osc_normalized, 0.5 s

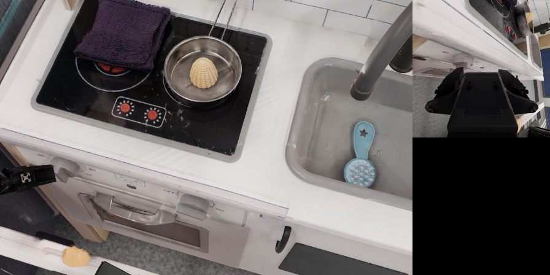R 142 162 58, 62 -59 -53, 3 -65 76, 55. Camera -1 -104 659, 39 12 -91, 30 -95 0

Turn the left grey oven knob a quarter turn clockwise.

[0.054, 0.018, -0.199, -0.081, 0.001, -0.041, -0.98]
